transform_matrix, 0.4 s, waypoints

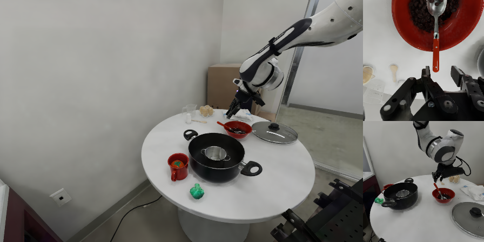R 698 -120 136, 27 37 -89, -79 61 1, 40. Camera 137 403 501, 82 -33 -47, -40 -91 -7
matrix: -0.544 -0.794 0.272 0.698 -0.703 0.608 0.369 -0.120 -0.458 0.009 -0.889 0.136; gripper: 0.040

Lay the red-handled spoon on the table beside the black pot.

matrix: -0.541 -0.794 0.276 0.714 -0.706 0.607 0.365 -0.096 -0.457 0.003 -0.889 0.079
